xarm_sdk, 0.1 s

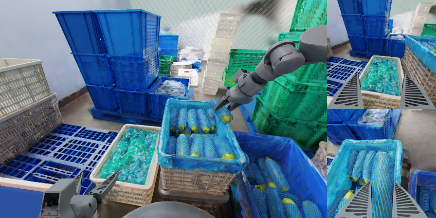R 625 -273 644, 49 18 -85, 5 -98 -18, 55. L 328 261 540, 93 0 -38, 0 -100 1, 118. Base. Camera 34 25 995, 86 1 -51, 1 -100 0
right.set_servo_cartesian([624.7, -272.6, 643.7, -168.3, -29.6, -2.9])
right.set_gripper_position(393)
left.set_servo_cartesian([327.9, 261.0, 539.7, 177.9, -67.7, 2.2])
left.set_gripper_position(837)
base.move(0.0, 0.0, 0.0)

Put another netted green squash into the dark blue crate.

right.set_servo_cartesian([622.2, -296.9, 644.0, -171.7, -29.8, -0.6])
right.set_gripper_position(314)
